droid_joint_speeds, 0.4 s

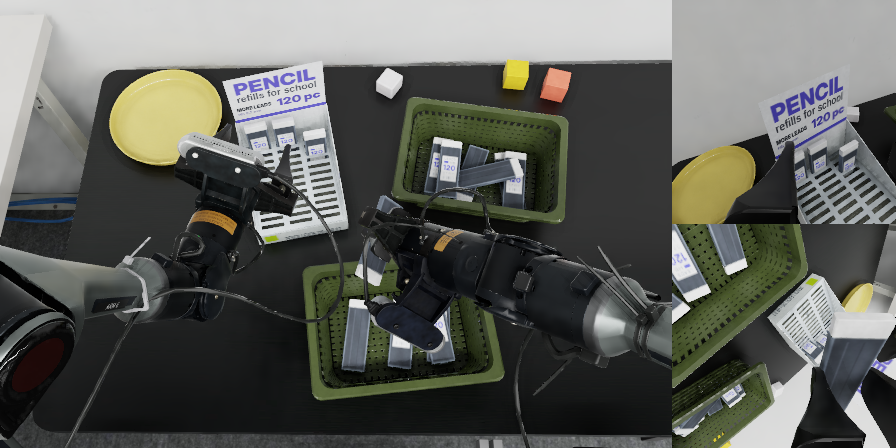R joints 48 86 -42 -28 8 -81, 271 -38 209, 52 43 -74, 26 74 62, 31. L joints -32 107 -34 -23 -56 16, 405 114 203, 93 -26 -27, -31 -93 -18, 71. Camera -3 0 847, 42 2 -91, -2 -100 -4

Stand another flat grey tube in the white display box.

[-0.53, 0.19, 0.13, -1.22, -1.16, 1.87, 0.79, 0.42, -0.26, 0.19, 1.32, -0.10, -0.38, 0.25]
